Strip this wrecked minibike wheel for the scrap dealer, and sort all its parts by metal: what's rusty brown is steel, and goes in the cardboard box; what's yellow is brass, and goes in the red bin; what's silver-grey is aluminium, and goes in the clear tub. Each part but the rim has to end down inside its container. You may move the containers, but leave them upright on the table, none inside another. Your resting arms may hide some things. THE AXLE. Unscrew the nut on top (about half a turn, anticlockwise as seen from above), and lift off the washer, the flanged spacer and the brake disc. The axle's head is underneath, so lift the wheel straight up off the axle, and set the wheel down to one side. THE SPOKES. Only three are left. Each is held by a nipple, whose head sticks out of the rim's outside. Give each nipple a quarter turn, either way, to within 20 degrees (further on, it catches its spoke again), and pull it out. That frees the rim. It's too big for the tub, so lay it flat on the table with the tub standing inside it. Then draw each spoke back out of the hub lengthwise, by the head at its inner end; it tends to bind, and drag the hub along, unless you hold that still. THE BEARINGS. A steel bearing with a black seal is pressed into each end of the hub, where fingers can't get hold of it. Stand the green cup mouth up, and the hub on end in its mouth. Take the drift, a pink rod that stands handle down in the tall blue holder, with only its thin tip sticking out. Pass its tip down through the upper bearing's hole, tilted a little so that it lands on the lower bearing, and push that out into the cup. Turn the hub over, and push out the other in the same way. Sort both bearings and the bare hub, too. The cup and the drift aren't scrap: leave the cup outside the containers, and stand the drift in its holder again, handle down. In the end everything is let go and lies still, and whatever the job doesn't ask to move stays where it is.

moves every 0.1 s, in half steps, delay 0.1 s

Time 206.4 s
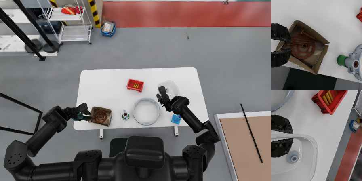C566 R560790372492575566593481533013e614727268 L416780318539591515536500407018e380675236

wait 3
R500470500
R500440500
R499416507
R498412509
R478436485503496500490
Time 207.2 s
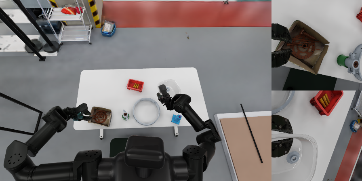C566 R560780371492576565592481533013e615726270 L416780318539591515536500407018e380675236

R459456467503492503490
R453476460502492504490
R455490457502494501490e490520487
R450496450500492500490
R443498444500490503490
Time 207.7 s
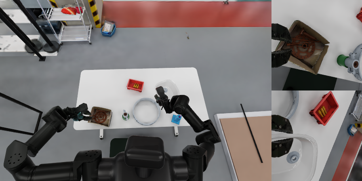C566 R551773362489575565590480538013e614727269 L416780318539591515536500407018e380675236

R467498468
R463500466500496500490
R457498458500494500490
R438500443500490503490
R466500465
